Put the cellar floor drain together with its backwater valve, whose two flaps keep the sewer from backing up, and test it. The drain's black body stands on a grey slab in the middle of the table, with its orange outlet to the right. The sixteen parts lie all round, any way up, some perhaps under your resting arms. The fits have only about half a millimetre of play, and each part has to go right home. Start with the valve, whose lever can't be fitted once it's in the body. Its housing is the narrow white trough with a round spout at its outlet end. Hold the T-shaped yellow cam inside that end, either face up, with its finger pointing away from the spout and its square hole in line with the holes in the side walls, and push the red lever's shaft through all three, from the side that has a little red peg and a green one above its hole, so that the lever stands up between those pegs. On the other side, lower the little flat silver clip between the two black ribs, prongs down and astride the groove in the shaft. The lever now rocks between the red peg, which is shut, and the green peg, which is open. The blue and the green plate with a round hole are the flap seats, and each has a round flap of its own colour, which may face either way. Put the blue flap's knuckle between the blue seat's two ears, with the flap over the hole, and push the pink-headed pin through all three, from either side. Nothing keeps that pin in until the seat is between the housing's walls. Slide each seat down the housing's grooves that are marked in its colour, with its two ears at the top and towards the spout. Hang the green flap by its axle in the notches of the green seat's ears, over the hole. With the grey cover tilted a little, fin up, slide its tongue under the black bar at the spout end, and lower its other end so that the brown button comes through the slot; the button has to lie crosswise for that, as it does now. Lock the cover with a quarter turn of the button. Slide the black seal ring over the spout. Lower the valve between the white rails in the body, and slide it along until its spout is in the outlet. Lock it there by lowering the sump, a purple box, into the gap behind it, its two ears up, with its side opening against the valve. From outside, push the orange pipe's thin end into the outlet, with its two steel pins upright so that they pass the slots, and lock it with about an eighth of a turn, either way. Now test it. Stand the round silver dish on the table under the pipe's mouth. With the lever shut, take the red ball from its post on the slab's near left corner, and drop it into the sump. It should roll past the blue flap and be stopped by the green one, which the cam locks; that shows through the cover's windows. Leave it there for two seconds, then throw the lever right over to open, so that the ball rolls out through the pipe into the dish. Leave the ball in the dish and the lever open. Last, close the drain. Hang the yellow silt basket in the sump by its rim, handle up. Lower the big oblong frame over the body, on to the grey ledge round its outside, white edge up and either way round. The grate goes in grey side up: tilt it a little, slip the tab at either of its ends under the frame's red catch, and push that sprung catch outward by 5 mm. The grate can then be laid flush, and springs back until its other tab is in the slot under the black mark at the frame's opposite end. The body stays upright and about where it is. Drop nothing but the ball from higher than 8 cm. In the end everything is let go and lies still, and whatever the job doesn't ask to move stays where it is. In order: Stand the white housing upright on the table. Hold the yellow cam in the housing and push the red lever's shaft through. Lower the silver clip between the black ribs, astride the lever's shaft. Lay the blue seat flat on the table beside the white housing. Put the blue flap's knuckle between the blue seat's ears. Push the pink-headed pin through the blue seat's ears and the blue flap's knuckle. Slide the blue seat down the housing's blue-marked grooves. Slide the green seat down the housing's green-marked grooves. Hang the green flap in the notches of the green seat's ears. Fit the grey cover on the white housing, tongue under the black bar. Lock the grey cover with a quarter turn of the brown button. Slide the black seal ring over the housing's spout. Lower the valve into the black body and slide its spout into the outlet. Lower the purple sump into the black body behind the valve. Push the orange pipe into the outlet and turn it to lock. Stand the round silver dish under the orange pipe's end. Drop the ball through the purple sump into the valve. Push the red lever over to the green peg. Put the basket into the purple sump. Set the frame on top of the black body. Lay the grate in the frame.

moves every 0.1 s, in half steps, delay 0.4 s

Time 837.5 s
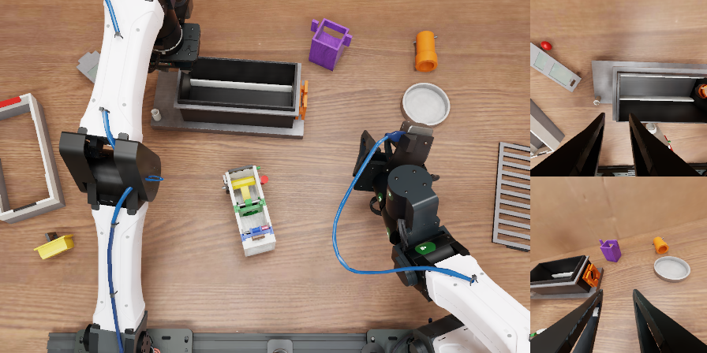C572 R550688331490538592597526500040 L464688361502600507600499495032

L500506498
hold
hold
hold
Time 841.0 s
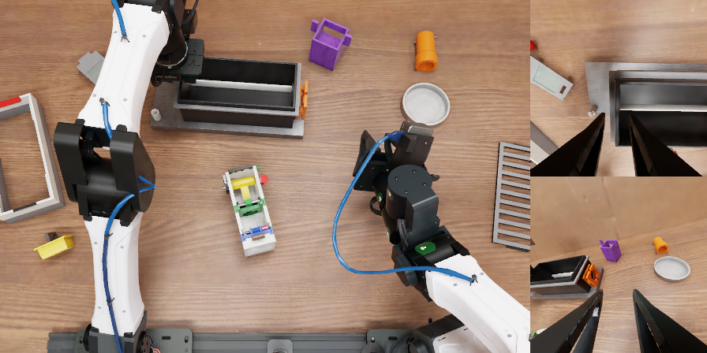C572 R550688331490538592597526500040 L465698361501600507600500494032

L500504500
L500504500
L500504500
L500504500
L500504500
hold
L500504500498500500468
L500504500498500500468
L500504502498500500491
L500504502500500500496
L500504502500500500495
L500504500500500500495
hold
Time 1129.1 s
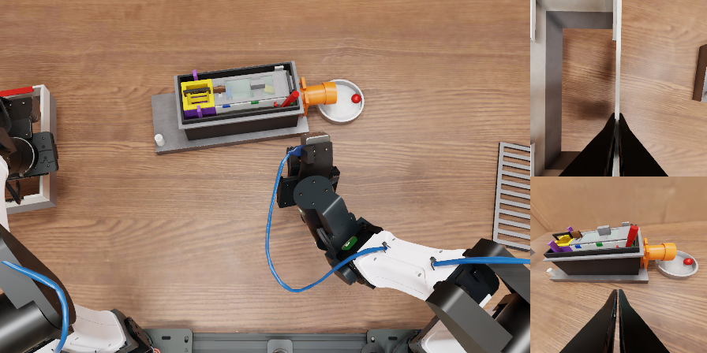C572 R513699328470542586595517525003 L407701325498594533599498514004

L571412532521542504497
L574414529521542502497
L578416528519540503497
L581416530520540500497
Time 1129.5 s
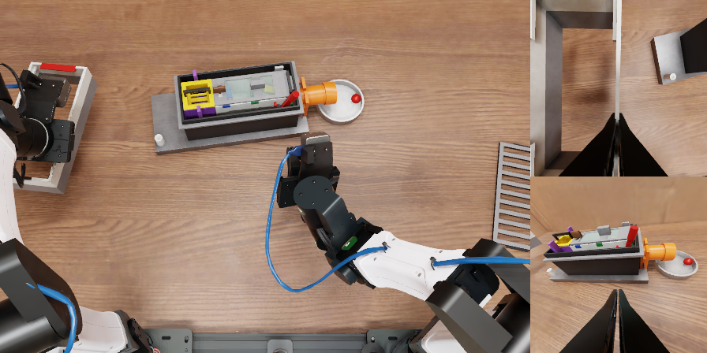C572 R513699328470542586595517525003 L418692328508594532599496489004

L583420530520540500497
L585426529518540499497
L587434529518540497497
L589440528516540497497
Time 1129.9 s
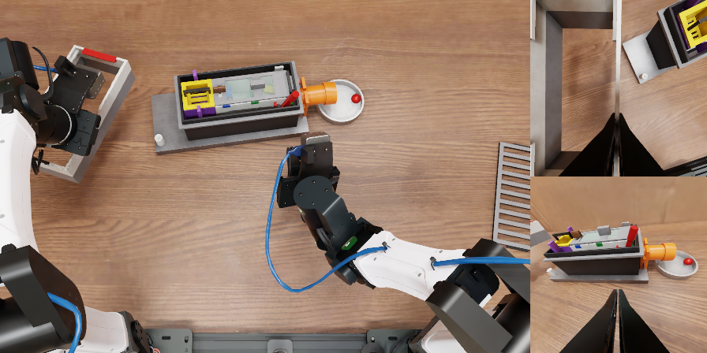C572 R513699328470542586595517525003 L432686330515594530594496466004

L586450527511538496497
L586456527511540496497
L588456526511540496497
L582458524511538494497
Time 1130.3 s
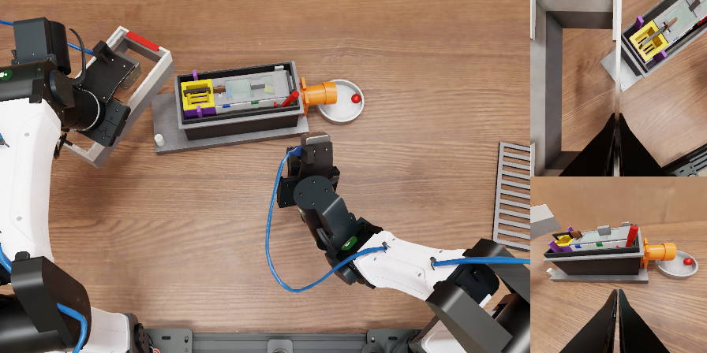C572 R513699328470542586595517525003 L444681333520593530587497450004

L584458523511540494497
L586460525511544494497
L573460521511538492497
L569462520511540492497
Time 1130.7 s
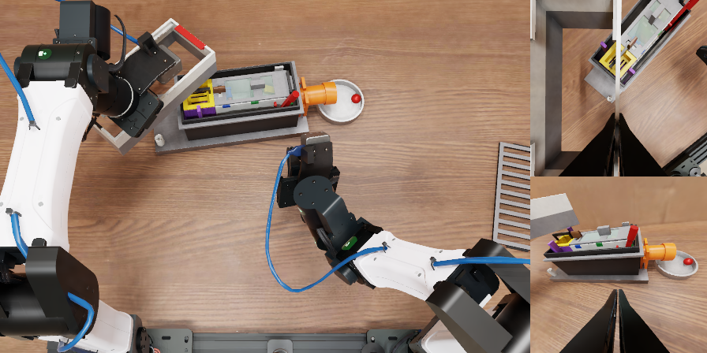C572 R513699328470542586595517525003 L460678336526594524574497432004

L560464515511538492497
L560464517513538492497
L547466512511530492497
L541466511510528490497
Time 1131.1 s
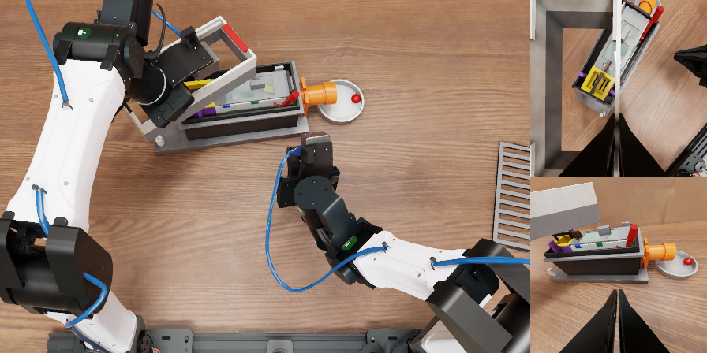C572 R513699328470542586595517525003 L471678338530594518559496420004

L537466512510528490497
L537466512510528490497
L536466508510528490497
L534466508510526490497
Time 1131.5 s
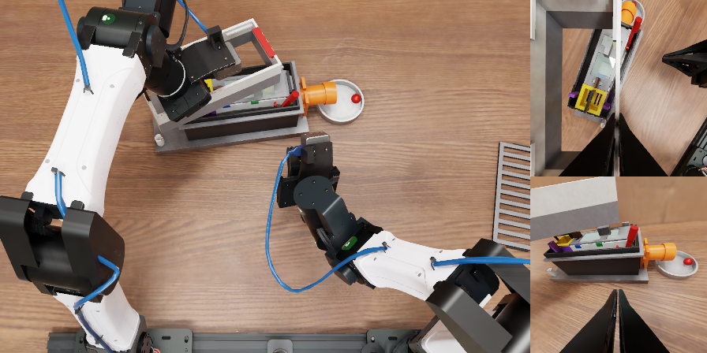C572 R513699328470542586595517525003 L478678339533594513546496411004

L532468506508534490497
L532470506508542490497
L530472509510540488497
L526472507512530488497
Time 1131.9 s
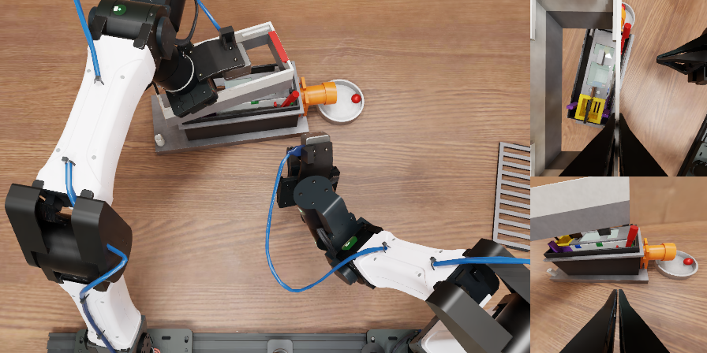C572 R513699328470542586595517525003 L482678340535593509536496407004

L519470505510518488497
L517466503510512490497
L517466503508508490497
L517468503508508490497
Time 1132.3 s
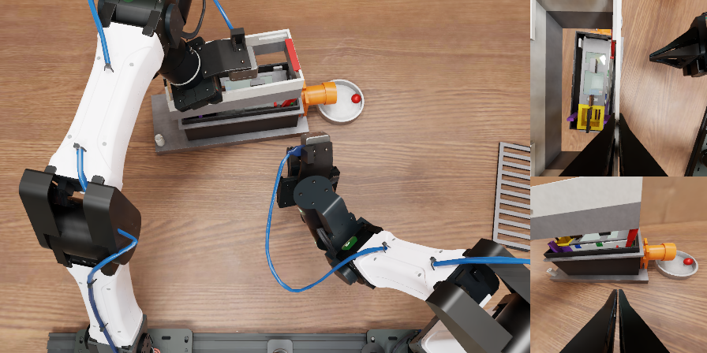C572 R513699328470542586595517525003 L484678341536593503522495403004

L514472501506506491497
L510482498503504493497
L504488499
L502494500
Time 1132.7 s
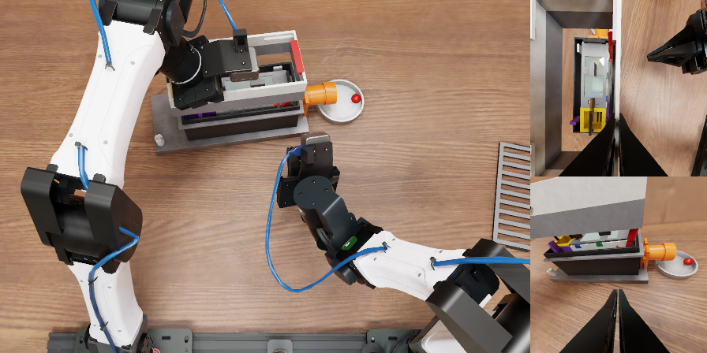C572 R513699328470542586595517525003 L485677341537593503517497401004

hold
hold
hold
L498510500
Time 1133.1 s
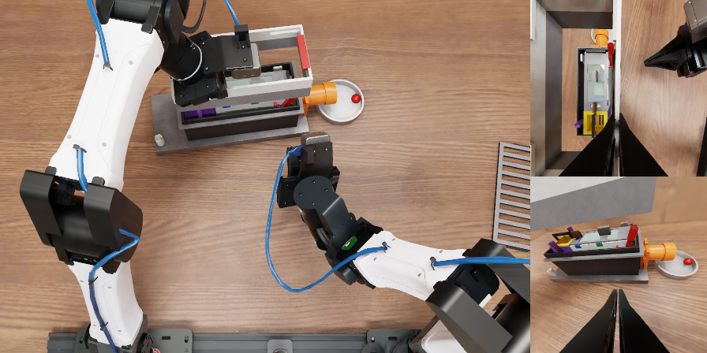C572 R513699328470542586595517525003 L487674341540591504515498401004

L498520498
L498530498
L497536492498498502497
L497530492
L496524491
L494508491
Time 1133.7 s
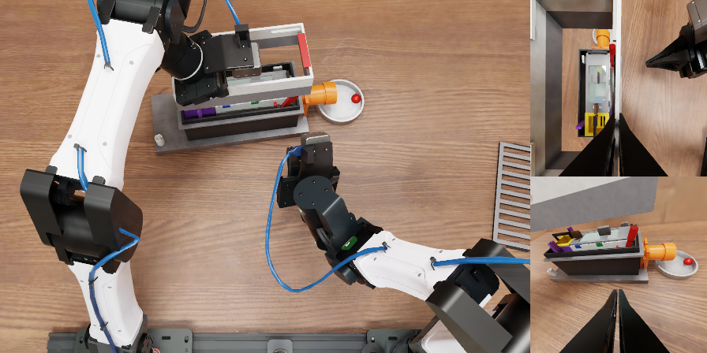C572 R513699328470542586595517525003 L487676342541591505514499401004

L492504489
L490502492
L488504492
L486504492
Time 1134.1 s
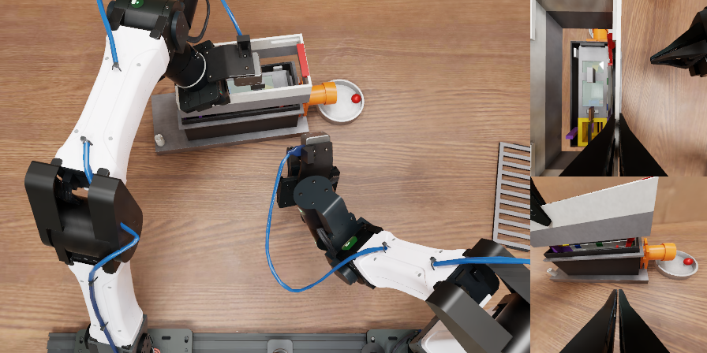C572 R513699328470542586595517525003 L487683342540591503514497401004

L485504495
L483504495
L485504495
L487502494
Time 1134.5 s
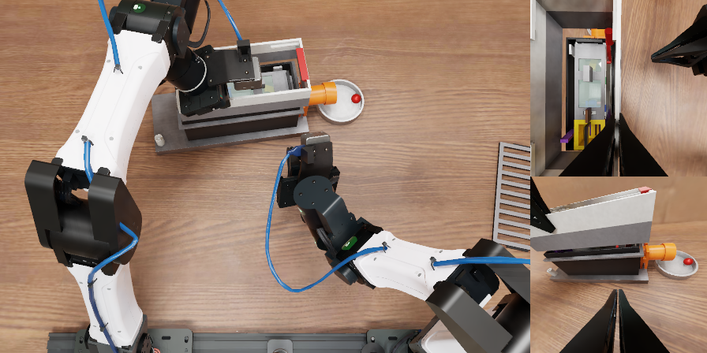C572 R513699328470542586595517525003 L487685342540591503514497401004

L487502494
L485502495
L485502495
L487502494
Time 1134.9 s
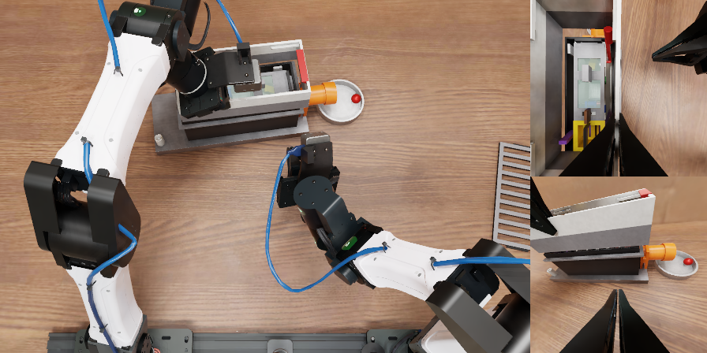C572 R513699328470542586595517525003 L487685342541591504514498401004

L487502496
L489500498
L494496501
L496494501
L498494500
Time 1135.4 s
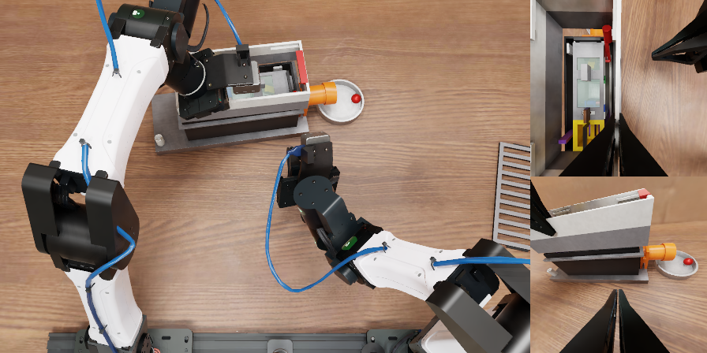C572 R513699328470542586595517525003 L486686341541591504513498401004

L498496502
hold
hold
hold
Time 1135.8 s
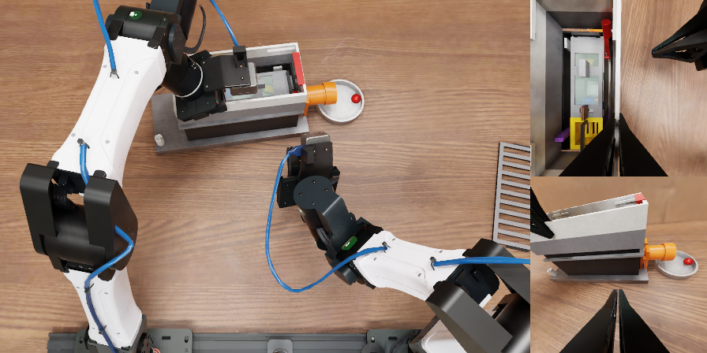C572 R513699328470542586595517525003 L485686341540591504514498401004

hold
L500502502502498500497
L498504502
L498504498
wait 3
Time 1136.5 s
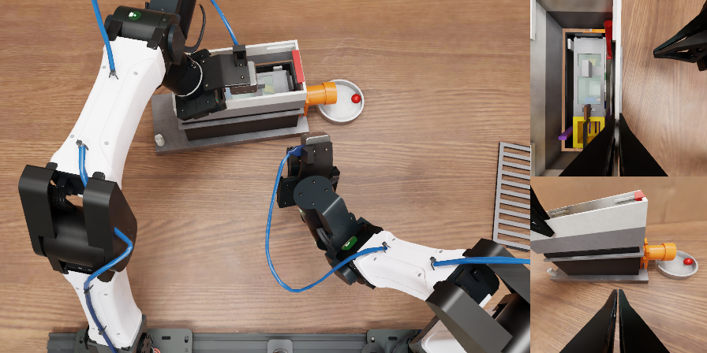C572 R513699328470542586595517525003 L485686341540591505514499401004

hold
L504504497
L505510495
L505508495
L505506495
L504502497
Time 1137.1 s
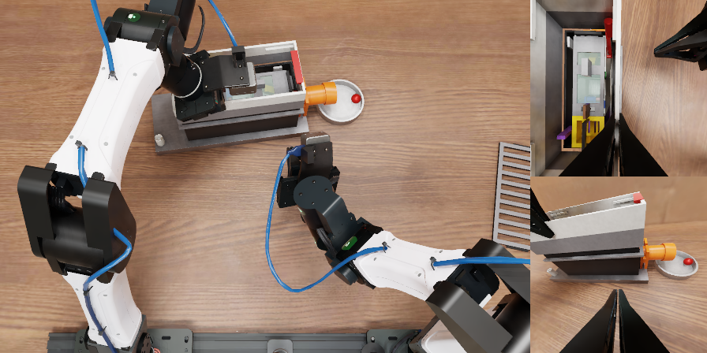C572 R513699328470542586595517525003 L485686341540591505515499401004

L504502497
L506502497
L504502497
L504502497
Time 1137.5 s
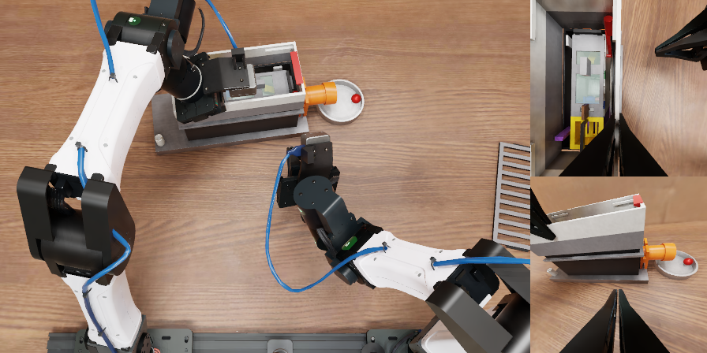C572 R513699328470542586595517525003 L485687341540591506516500401004

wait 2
L500506498
L500510498
L500510498
L500508498
L500506498
L500506498
L500506498
L500506498
L500506498
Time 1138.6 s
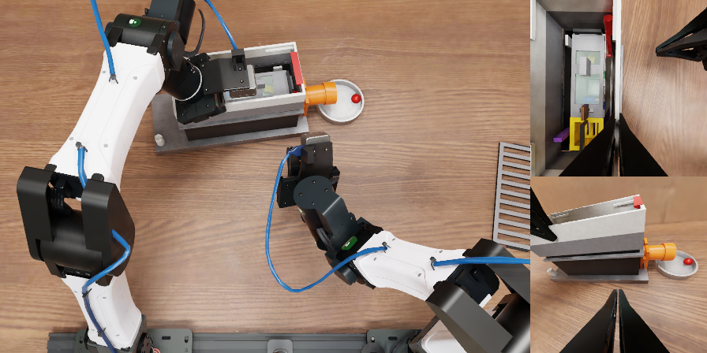C572 R513699328470542586595517525003 L485688341540591506515500401004

L500506498
L500504498
L500504498
L500504498
L500504498
L500504498
L500504498
L500504498
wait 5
L500506500
L502510502
L502510502
L500508500
L500506500
L500506500
L500504502
hold
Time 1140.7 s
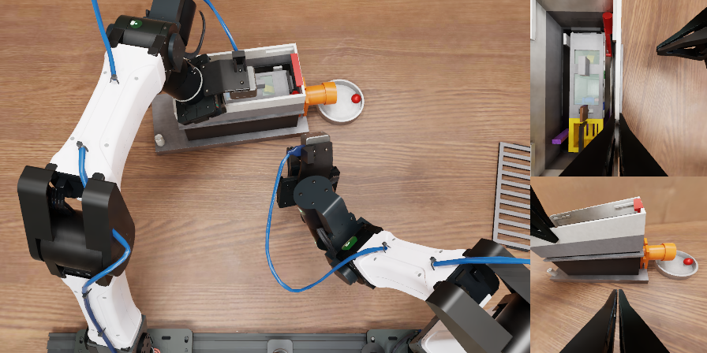C572 R513699328470542586595517525003 L485689341540591506515500401004

hold
hold
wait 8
L500496502
L500496502
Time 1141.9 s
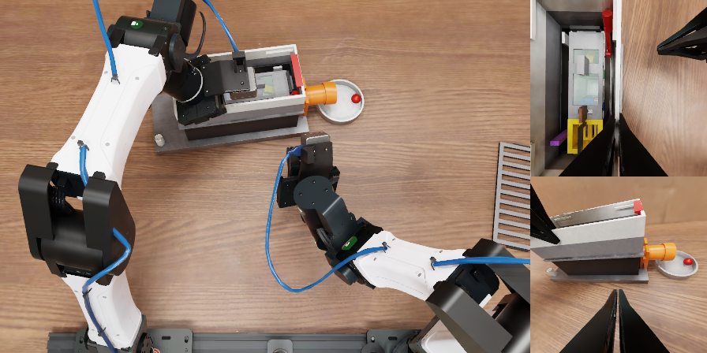C572 R513699328470542586595517525003 L485689341540591506515500401004

L500496502
L500496502
L500496502
L500496502
hold
L500496502
L500496502
L500502502
L500506502
L500508500
L500508500
L500506500
L498508500
L500506500
L500508500
L500506498
L500506498
L498504498
L498504498
L500500500
hold
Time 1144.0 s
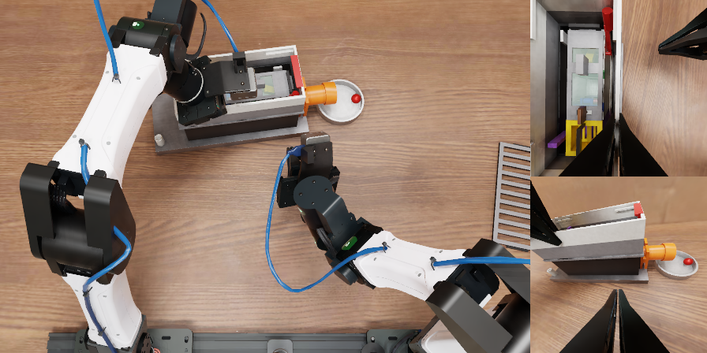C572 R513699328470542586595517525003 L485690341540591506515500401004

hold
hold
L498500500500500500522
L498500500500500500522
L500500500500500500514
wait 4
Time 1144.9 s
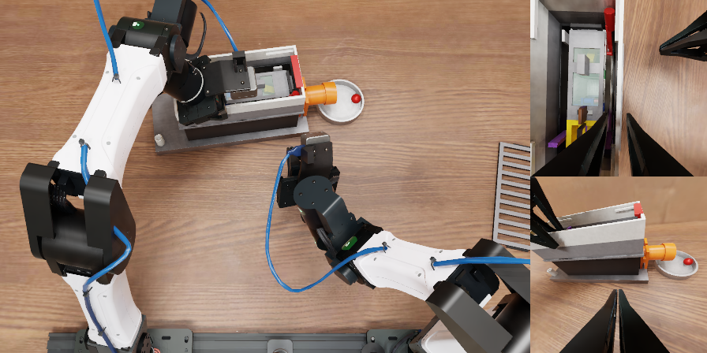C572 R513699328470542586595517525003 L485690341540591506517499401025

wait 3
R508500501496516501531 L495488507504500499500
R516500501491532504531 L492478514506500499500
R531492502490546510514 L488462514508498499500
R541476511495554517500 L485448517508498499500
R561472511498558521500 L479436516508496499500
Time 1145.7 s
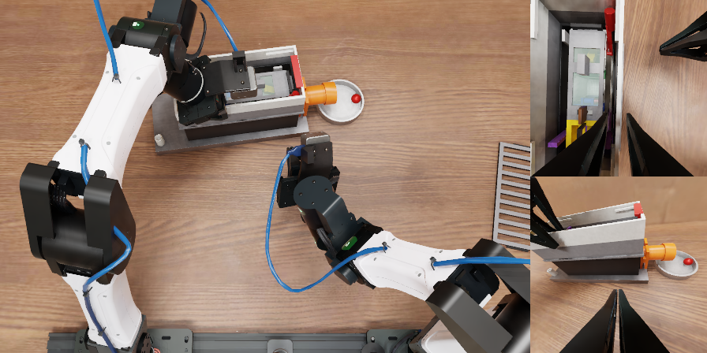C572 R514700328471543585596517524012 L485690341540591506517499401025

R571472509498560521500 L475426517511496496500
R581474509498558521500 L467428520516500487500
R586474513500556520500 L461428519520502476500
R572472515505546517500 L468436514520504476500
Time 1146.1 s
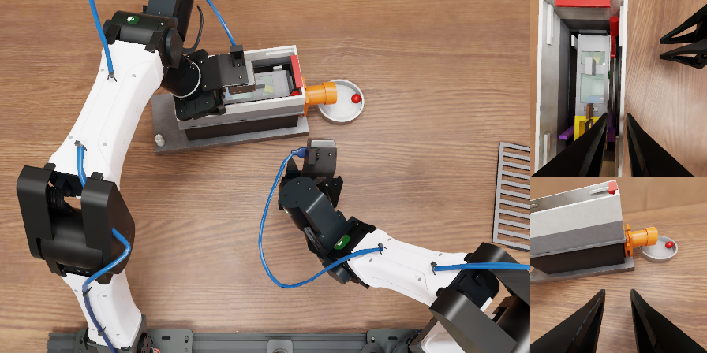C572 R518704326486552584599515508034 L485687342540591508517501401025

R570474514505542515500 L463432519522506474500
R575480509503540514500 L456428526526508473500
R581482508500542512500 L445426534529508470500
R583484507500540512500 L440438539527508471500
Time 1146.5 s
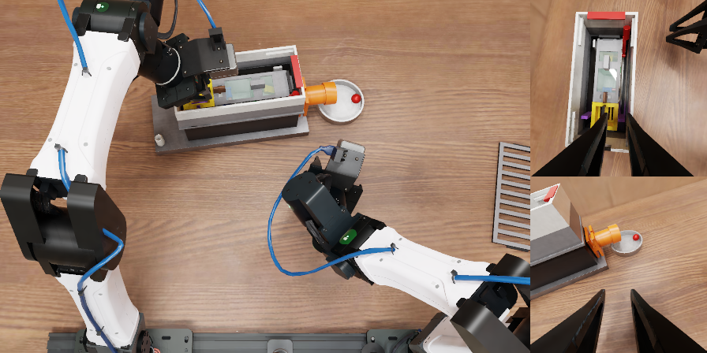C572 R532704325508558581596518478034 L478680346545588513519505402025

R585484507500540512500 L443454543525510471500
R587484506502540512500 L444466547523510471500
R556486506504528509500 L467476530516510479500
R558490504501526508500 L467474529518510478500
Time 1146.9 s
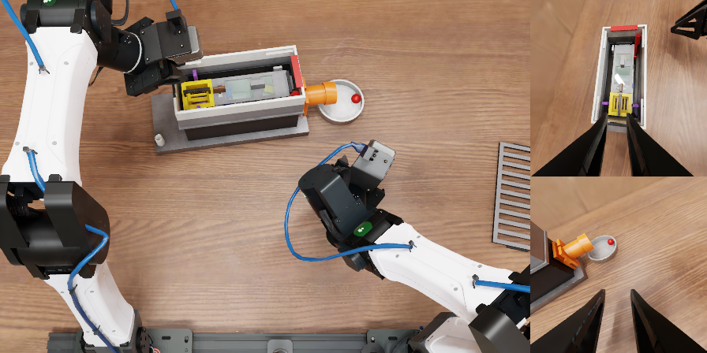C572 R544704324521561576589520459034 L468672351555580522520513403025

R571494499497528507500 L461468534522508476500
R587494498496534509500 L449468542525508471500
R559492501499524508500 L461478530518506476500
R557494502499524508500 L475480521520506476500
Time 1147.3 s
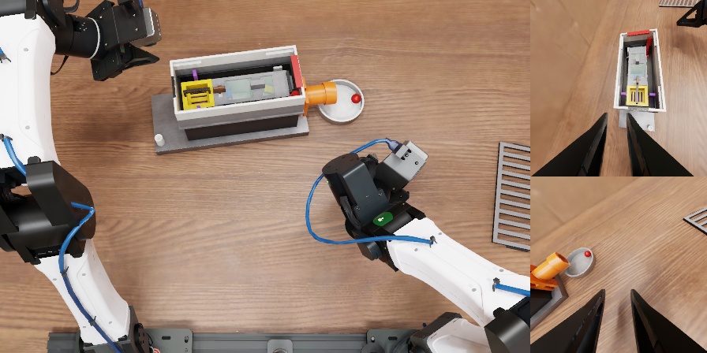C572 R555704324532563571580522445034 L459669357563572528520519404025

R567496500497526507500 L487476517522506474500
R585496497495532507500 L487472517525506471500
R555490502499522506500 L484482515518504476500
R554488506499524506500 L491490506509502484500
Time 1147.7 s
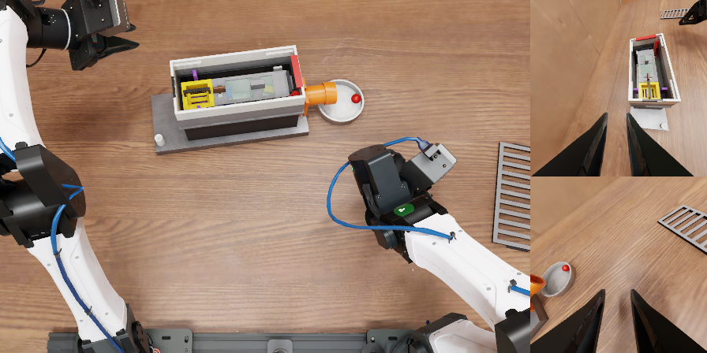C572 R568704323541567562570521432034 L450667363572562532521525405025

R566488504498528509500 L500494502504502489500
R582492503497532507500 L502492502502502491500
R584498501495534507500 L502494502503502493500
R585504499491534508500 L500496502
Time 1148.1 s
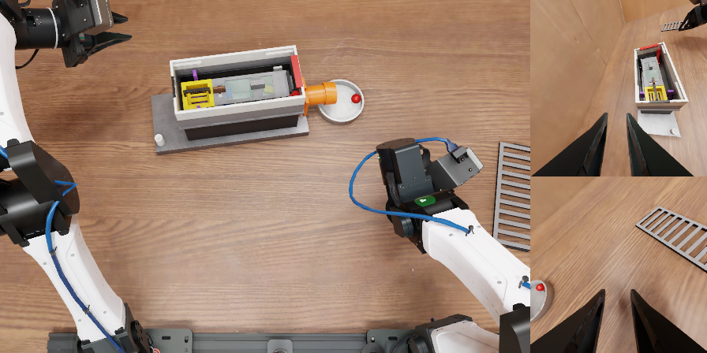C572 R580706321548570553559518422034 L448664365578551536522532408025

R575502500491532508500
R577502500493534507500
R577502500493538507500
R565502498493532505500 L496498501
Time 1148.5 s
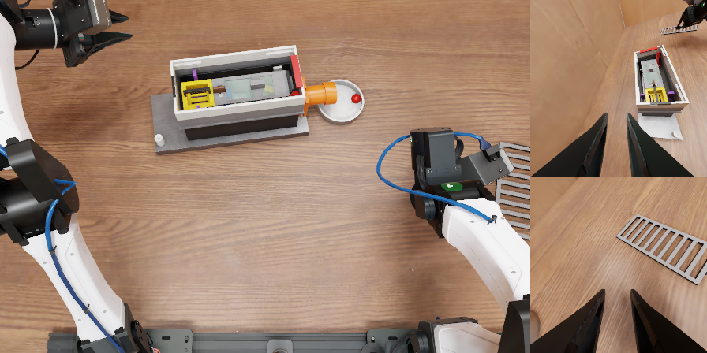C572 R593705320554573541544517412034 L449664365580548536522533408025

R559502499495532505500 L498496500
R553500500495532505500
R553500500495532505500
R539500503498526502500
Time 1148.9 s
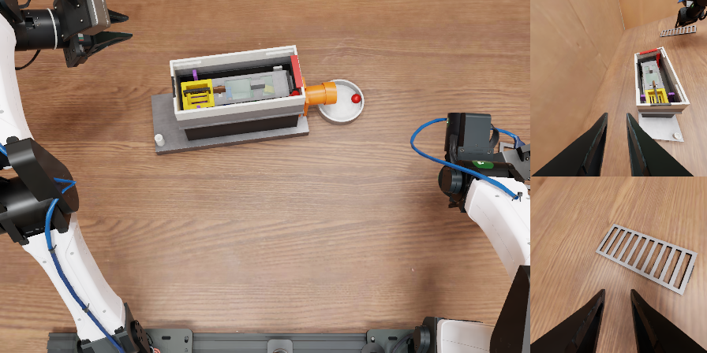C572 R605706319558577526526513404034 L449664366581547536522533408025

R533500502498526502500
R530500499496526503500
R533500500498526502500
R531498500498526500500
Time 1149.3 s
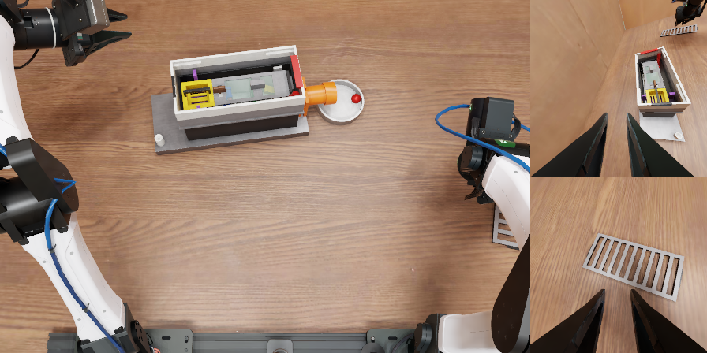C572 R613706318559580513511508401034 L448664366581547536522533408025

R528498499498524500500
R528500499496532501500
R530500497492542501500
R527500501496536501500
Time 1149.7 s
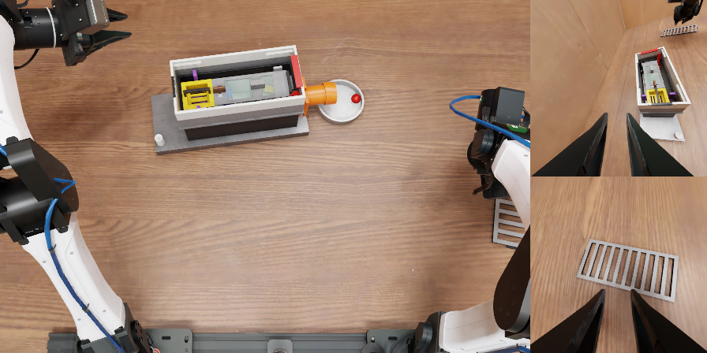C572 R616707317558581504500505400034 L448664366581546536522533408025

R521498506504526497500
R516496501503516495500
R514498499501510496500
R514500497499508496500
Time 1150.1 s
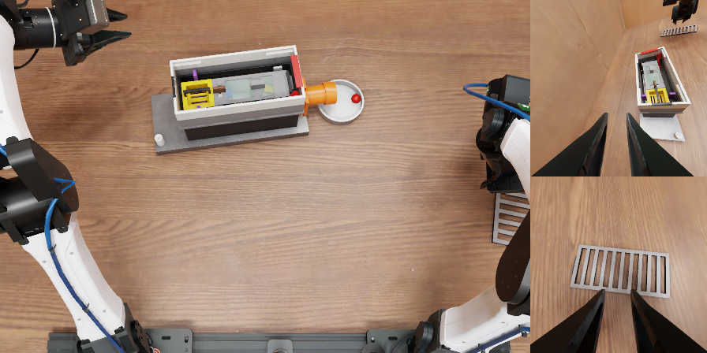C572 R619707317555583492487499401034 L448664366581546536522533408025

R514502497497506496500
R512500498
R508498499
R504498499
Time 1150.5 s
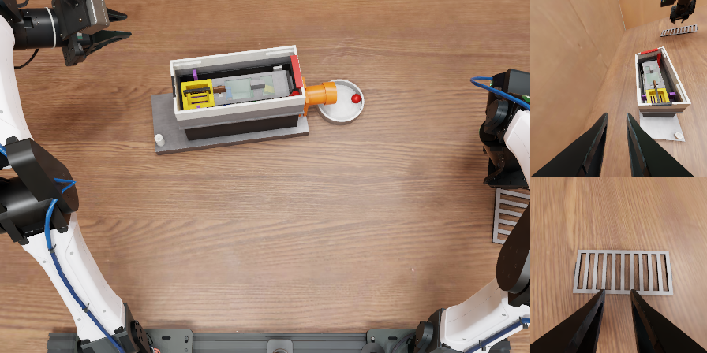C572 R619707318555583490480501402034 L448664366581546536522533408025

hold
hold
hold
hold
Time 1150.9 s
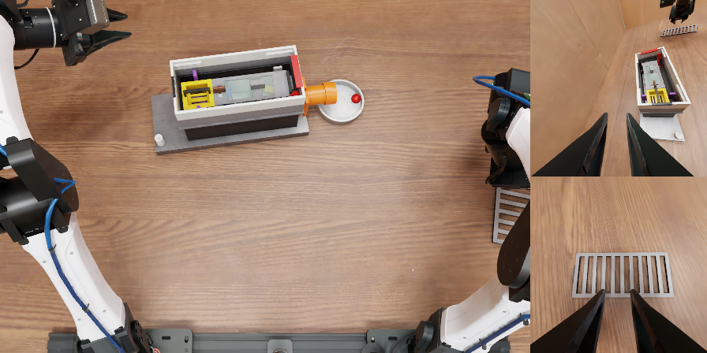C572 R621707317555582488478501403034 L448664366581546536522533408025

R506514499
R514528499
R518540497
R517546493
R507540484492494501500
R505540481492494503500
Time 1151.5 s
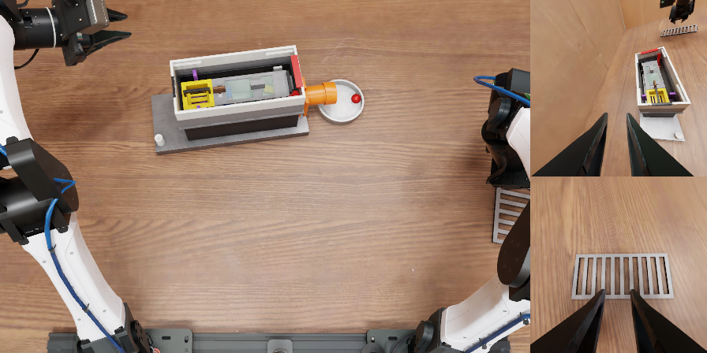C572 R622707318556582488477501403034 L448664366581546536522533408025

R503536481492494503500
R503536483492494503500
R499534482491494504500
R499532482492496503500
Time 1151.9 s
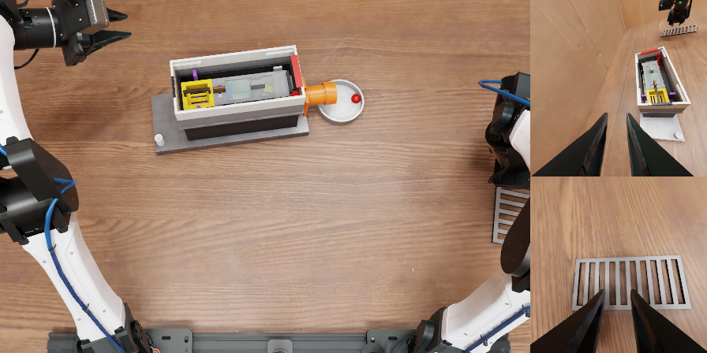C572 R625711319556582489476504403034 L448664366581546536522533408025

R501532482492496503500
R501532484492496503500
R499532482492496503500
R495526483492496503500
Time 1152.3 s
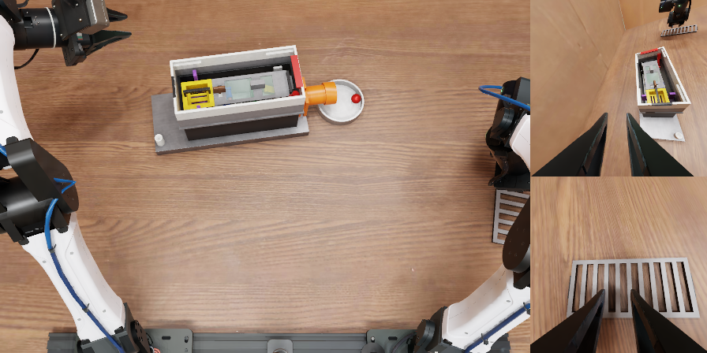C572 R627715319557582489477503403034 L448664366581547536522533408025

R493522483492496503500
R493518485494496503500
R493518485494496503500
R493518483494496503500
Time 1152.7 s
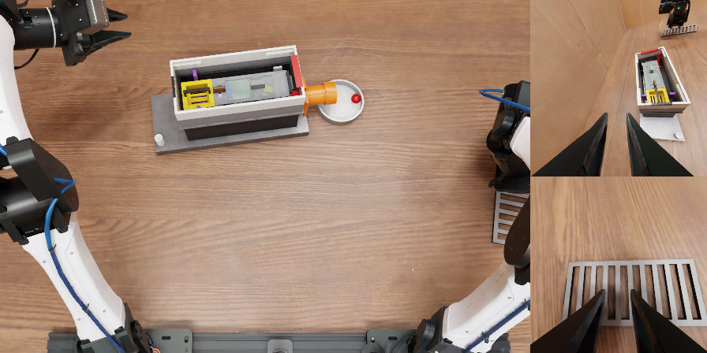C572 R628717319557582489477503403034 L448664366581547536522533408025

R493516483494496503500
R494512489494498503500
R497504496
R498502498
